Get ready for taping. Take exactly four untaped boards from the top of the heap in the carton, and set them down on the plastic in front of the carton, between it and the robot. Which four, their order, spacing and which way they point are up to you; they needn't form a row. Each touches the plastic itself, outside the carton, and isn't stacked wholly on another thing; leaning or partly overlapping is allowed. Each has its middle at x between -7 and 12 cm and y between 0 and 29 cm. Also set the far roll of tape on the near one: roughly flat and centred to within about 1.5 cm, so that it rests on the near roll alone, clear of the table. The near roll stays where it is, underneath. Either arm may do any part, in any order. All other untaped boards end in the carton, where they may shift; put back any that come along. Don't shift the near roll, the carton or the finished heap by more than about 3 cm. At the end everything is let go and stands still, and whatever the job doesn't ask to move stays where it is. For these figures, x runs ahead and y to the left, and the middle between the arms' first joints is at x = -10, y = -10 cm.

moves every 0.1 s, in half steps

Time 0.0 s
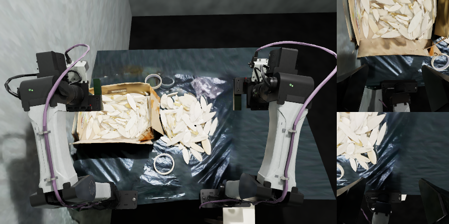C563 R562649331499588548600501500087 L427650332502588548600498500087

R482514520502496500500 L511524509500506500495
R464526540506492499500 L522548516500512498495
R464526542506494499500 L520546516502512498500
R459522554512496501492 L528538521510518499491
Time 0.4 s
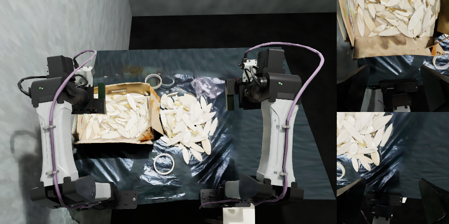C563 R557653335495588547600502507085 L428659333504591542600497498081

R462520564516498501492 L533532529516520499491
R453530573516496501495 L541544530516524497494
R465522559514500499500 L535530527514520497500
R464522564514500501495 L533530529516520497492
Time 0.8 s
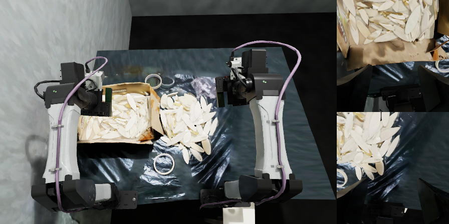C563 R550658342492586550599502512079 L431668336507590542599497490073

R462522568516500501495 L535532533516522497492
R451530575516496501500 L543546532514526495495
R462524562514498501500 L537530527514522495500
R462522564514500501494 L535532531514522495491
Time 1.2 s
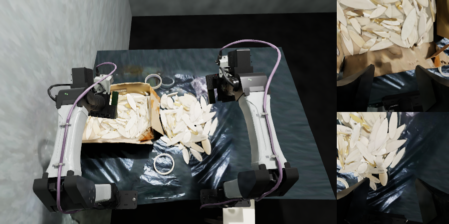C563 R543664350490584553599502516074 L435676339512590543598496482065

R460522568516500501494 L537538533514522495491
R449530577516496501500 L543554534511526493494
R460526562512498501500 L537540529509522493500
R462524564514498503495 L537542533509522493492
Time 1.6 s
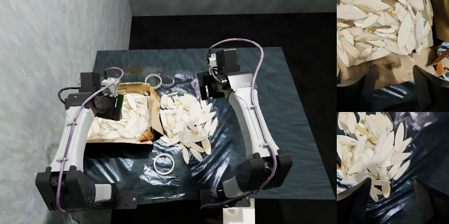C563 R536669358487582555598501521068 L439684342517588544596495474057

R458522566516498502495 L540550536507522493492
R447528573516496502500 L545568534505526493495
R455524560514498503500 L539554529503522494500
R456526562514498503495 L539550529505522493491
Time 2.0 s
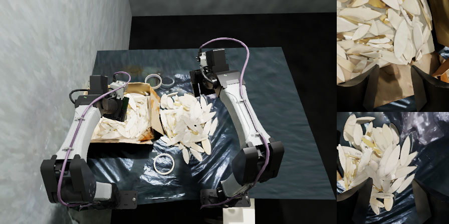C563 R529675365484580558597501525064 L443694345521588542594494466050

R456522566514498503495 L539550534507522493491
R445528575516496504500 L545564534507526493494
R456520562514496503500 L538554525503522494500
R454512565516496504494 L530528517505516493500
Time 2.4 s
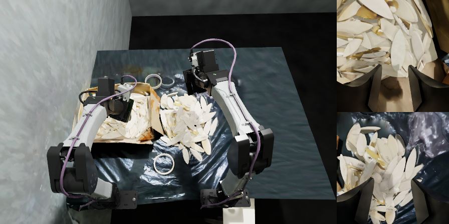C563 R523682372481579559596501529059 L447703348525588540591493458043

R450508571519496506494 L521504514508510495500
R439516580521494506500 L519498508506508495500
R448506569519494506500 L516500502504508496500
R446498571521494506495 L516502499502508496500
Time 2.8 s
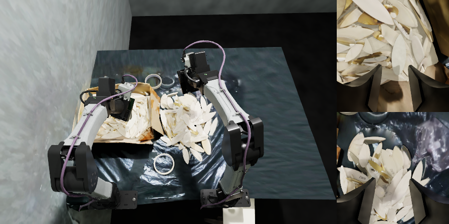C563 R517689379479577559594501533054 L447703350526587542590494457043

R443490578523494508495 L516502499502508496500
R434496589525490510500 L514502497500506496500
R444498569521492508500 L510500497
R444502567519490506495 L504500500
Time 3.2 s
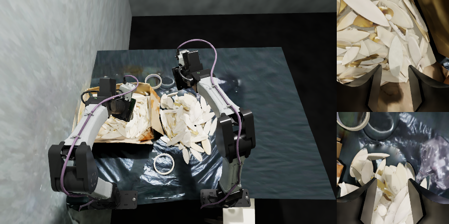C563 R511694387476574563594501535050 L449703350529586542589492455043

R439500574521490508495
R428502585523488510500
R438500566519488508500
R438502564517486508494
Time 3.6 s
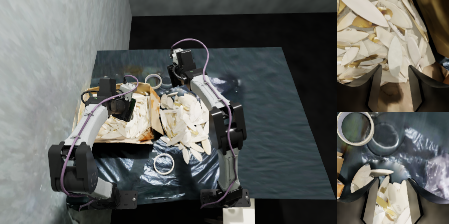C563 R504699396473571565592501538045 L449703350529586542589492454043

R434500568519486508494
R427502577521484510500
R435504560517484508500
R441504552515486509495
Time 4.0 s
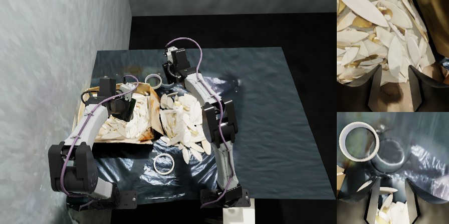C563 R497703404469568566591501542040 L449703350529586542589492454043

R446494547515486509495
R448488549517488508500
R450490543515488507500
R455492534513488507500
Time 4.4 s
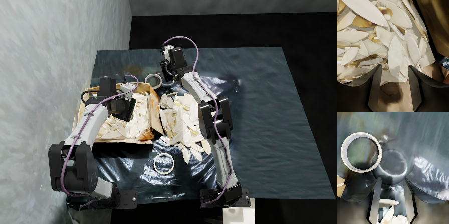C563 R493705409466566567590501544036 L449703350529586542589492454043

R459492530513488505500
R462492528511490505500
R462490528513490505500
R462490526511490507500
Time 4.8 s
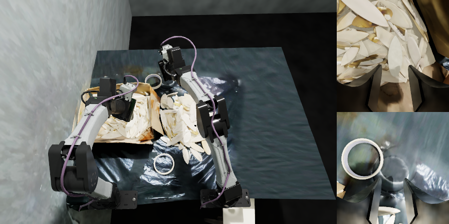C563 R491707412464564568589501546036 L449703350529586542589492454043

R464494523511490505500
R466490521511492505500
R469488517511492505500
R471484515511492505500
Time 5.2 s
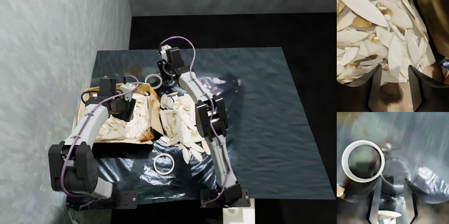C563 R490708413464564568588501547036 L449703350529586542589492454043

R473482515511492505500
R475484514509494505500
R475484514509494505500
R479486512509494505500
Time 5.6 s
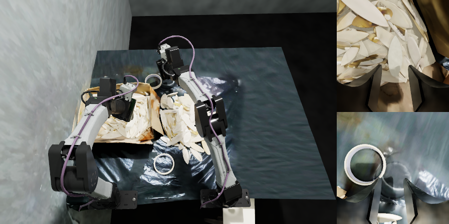C563 R488706414462562569588501548036 L449703350529586542589492454043

R485492507506496503500
R492496505
hold
hold
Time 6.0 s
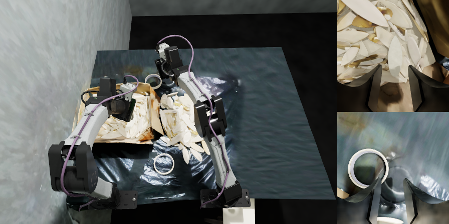C563 R486706415460560569587501550036 L449703350529586542589492454043

hold
hold
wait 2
R493518507 L502514500
R481538514 L504530502
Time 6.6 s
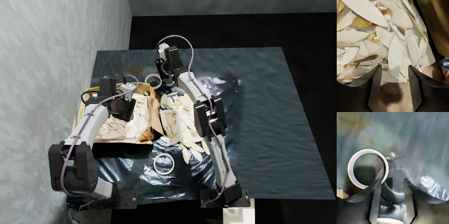C563 R486706415460560570587501550036 L449703350529586542589492454043

R474552519 L506544501
R473558515 L508550499
R477546512 L508546499
R485530513 L509534505
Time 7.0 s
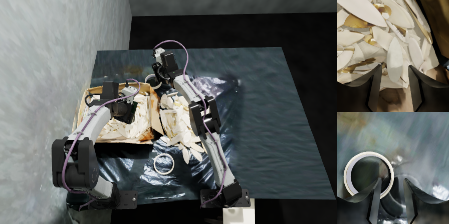C563 R481716417459561568586501551036 L450709349530587540588491454043

R491512513 L507526505
R499510510 L504526504
R501512506 L504528500
R502518504 L504530498
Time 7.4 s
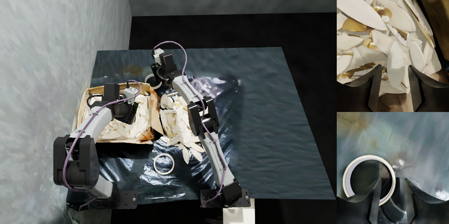C563 R480718418458560568586501552036 L450712350530586541588492453043

R504522502 L504530498
R504522500 L504524498
R506528497496504498500 L502522498
R508536495494504497500 L502522498
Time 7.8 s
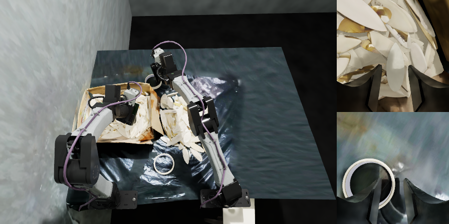C563 R480718419458558569586501552036 L451714350530586541588492453043

R507536493494504497500 L502520498
R508528495496506498500 L502518496
R508516497496506498500 L502514496
R508514495498506498500 L501514494
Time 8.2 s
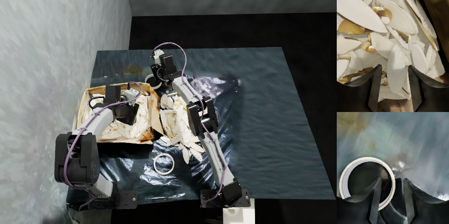C563 R480720419458559569586501552036 L451715351530586542588492453043

R508516495496506498500 L501514494
R507516493496504498500 L501514492
R507516493496504498500 L501510494
R507516493496504498500 L500504498
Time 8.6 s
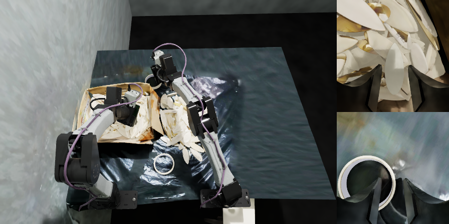C563 R480722419458560568586501552036 L451717350530586541588492454043

R506506497
hold
R502494502
R500494500
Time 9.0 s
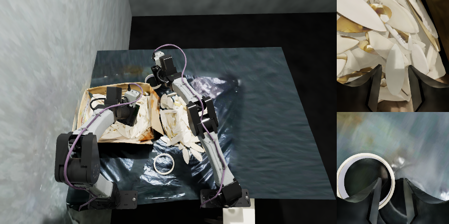C563 R480722418459560568586501550036 L451717350529586542589492454043

R500494500
R500494500
R500494500
R500494500
R498494500
R500494500
R500494500
R498494500500500500464 L500500500500500500460
R498492502500500500464 L500500500500500500460
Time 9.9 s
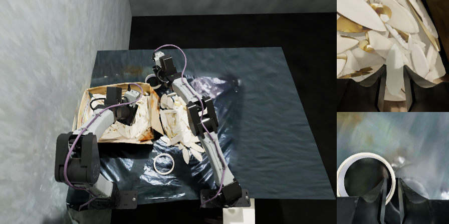C563 R481723418460561569587501550014 L451717350529586542589492454027

R498492502500500500482 L500500500500500500474
R500494500500500500491 L500500500500500500474
R500494500500500500491 L500500500500500500474
R500494500500500500491
R500494500
R500494500
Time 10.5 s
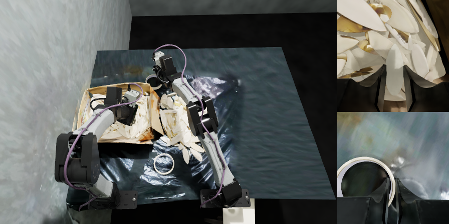C563 R481723418460561569587501550009 L451717350529586542589492454027

R500494500
R498494502
R498494502
R498494502
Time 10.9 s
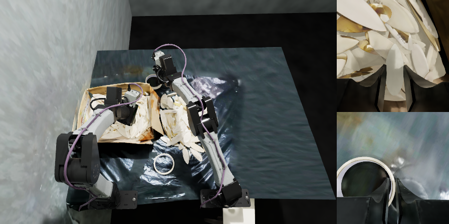C563 R480722419460560569587501550009 L451717350529586542589492454027

hold
hold
hold
R506480501 L498488500
R510458503 L494474501
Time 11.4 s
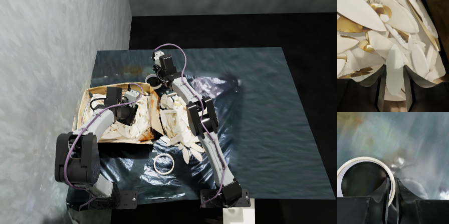C563 R480721418460561568587501550009 L451717350529586542589492454027

R534426497 L487444493
R557400489502498500491 L481412490500498500490
R583386466502496500491 L476388456502490502490
R610378452502494502491 L473378424506482503490
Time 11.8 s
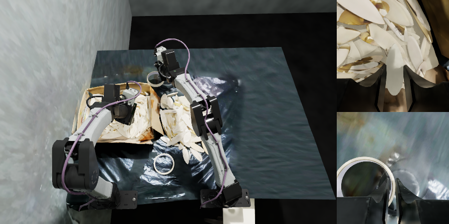C563 R486710415461562568587501549009 L450708347528586542589492455027

R601406436504492502491 L471400400502478504490
R574440429504490502491 L470434392496476504490
R543470422504486502491 L472464392488476503490
R517486446506486501491 L474484416486480503490
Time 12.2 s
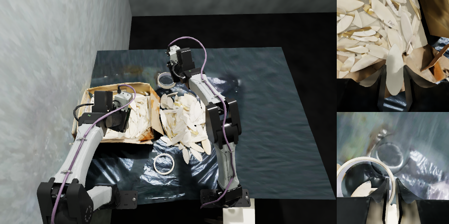C563 R499701403461564567587502549009 L448696333523585547593495463027

R509486445508486503491 L474484418490480503490
R504480439512488503491 L470486414494478503490
R509480421510488503491 L467486401494476505490
R503472443513488505491 L472484420496480504490
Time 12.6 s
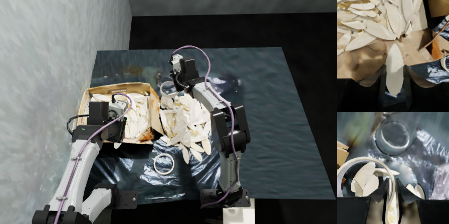C563 R503702391461566565587502550009 L445693322518586547595496470027

R495470444515488507491 L472490420494480503490
R494478436514488505491 L470498414492478503490
R498490414510486503491 L467502401492476503490
R494484436510488503491 L472498418494482503490
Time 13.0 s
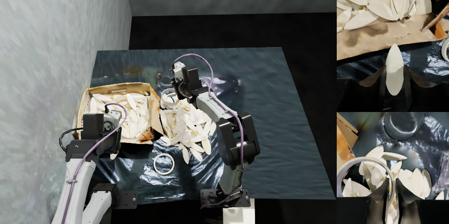C563 R504701379459565564586502552009 L442692310514586549598497478027

R496480440513490505491 L475516426494480505490
R498484436513490505491 L477536428492478505490
R504494415508490503491 L475550422492474505490
R500492436508490503491 L478534440494478505490
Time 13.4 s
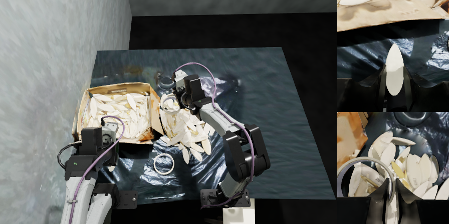C563 R504700368457564564584502554009 L439698300508587548599498487027

R500488438510492503491 L483546463496478502490
R502494434510492503491 L488564483496480502490
R506500415508492503491 L489584491496478504490
R504496435508494503491 L490554505504482504490
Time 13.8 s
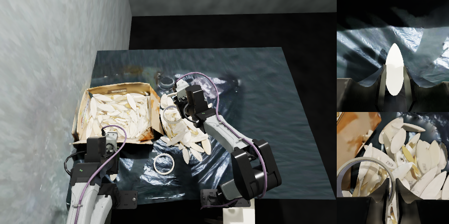C563 R505699356455563563582502557009 L438710294504591541600498495027

R504496437508496503491 L492548519512486503490
R504500431506496503491 L492552527516490502490
R508508415 L494570523514492503490
R508504435 L496550522514494503490
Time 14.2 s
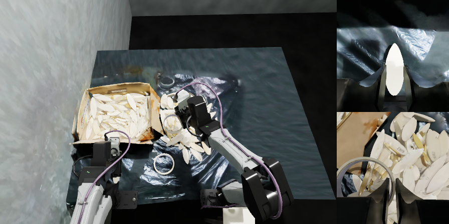C563 R505698344452560564580501560009 L438722293501591540600499499027

R504510433502500502491 L497516528516496502490
R501520426 L495490535518498502490
R499530408496498498491 L495486529514498503490
R503526429 L496488518510498501490
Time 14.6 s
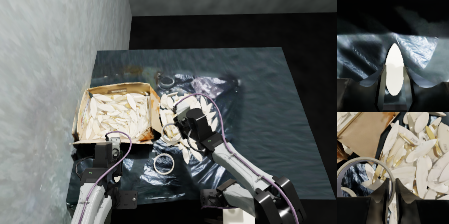C563 R503697333449558564578501562009 L438724295501590544600499500027

R500530432 L495490514508498501490
R493538426496504496491 L495490513508498501490
R488544415493502495491 L497492510506498501490
R496538434496506496491 L497492508
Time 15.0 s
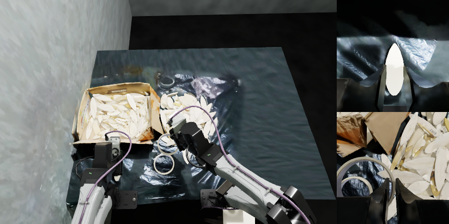C563 R498699321446558562576501565009 L437723296501589546600499500027

R501534450496510496491 L497494506
R506536457495510494491 L498496504
R504534459495508494491 L498496504
R507532465497508494491 L500496504
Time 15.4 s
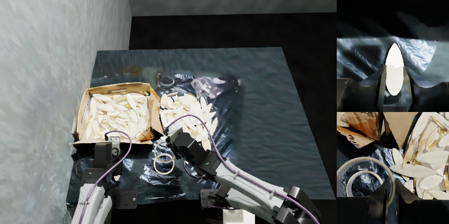C563 R495700314447558561576501565009 L437723296500589546600500500027

R510532473498508496491 L500496502
R514532477498508496491 L500496502
R514530481498508496491 L500496502
R510526483498508496491 L500496502
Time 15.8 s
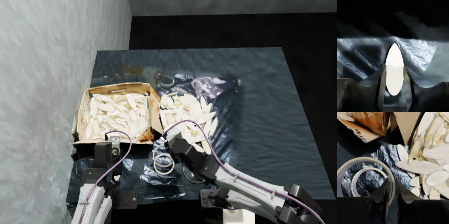C563 R494702311447558562576501565009 L437723296500589547600500500027

R510524483498506496491 L500496502
R512526483497506494491 L500496502
R515528487497506494491
R517528490497506494491
